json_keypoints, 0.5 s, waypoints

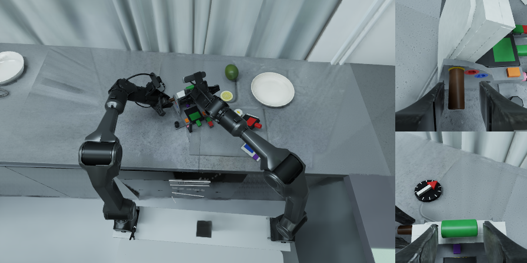R 433 79 174, 74 42 -54, 50 -87 1, 41. L 424 174 99, 33 -62 -71, -88 -48 0, 29. Camera -115 28 873, 47 2 -88, 6 -100 1
{"right": {"points": [344.7, 29.1, 238.1, 417.9, 105.2, 173.6, 448.0, 52.7, 174.2]}, "left": {"points": [383.5, 247.8, 184.3, 401.9, 161.9, 98.9, 445.3, 185.6, 98.8]}}

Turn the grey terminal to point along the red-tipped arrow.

{"right": {"points": [333.1, 22.0, 244.9, 404.4, 103.2, 181.9, 439.4, 42.1, 182.1]}, "left": {"points": [353.4, 282.0, 192.0, 371.8, 196.7, 105.9, 416.0, 221.1, 106.0]}}
